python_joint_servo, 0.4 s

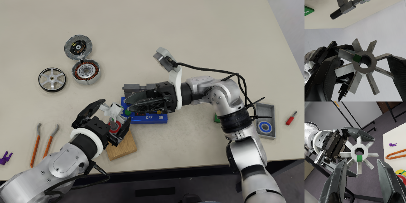R joints -54 -26 6 19 56 64 60, 313 13 240, -2 100 7, 80 6 -60, 41. L joints -98 87 -84 -39 83 -21 -15, 306 49 236, 72 -56 -41, 68 68 28, 61. Camera 60 31 687, 48 -12 -87, -25 -97 0
right.servo_j([-0.948, -0.456, 0.111, 0.330, 0.986, 1.117, 1.050])
right.gripper.move(0.041)
left.servo_j([-1.708, 1.514, -1.467, -0.686, 1.447, -0.371, -0.259])
left.gripper.move(0.061)

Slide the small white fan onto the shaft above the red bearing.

right.servo_j([-0.971, -0.360, 0.100, 0.311, 1.005, 1.133, 0.934])
right.gripper.move(0.042)
left.gripper.move(0.020)
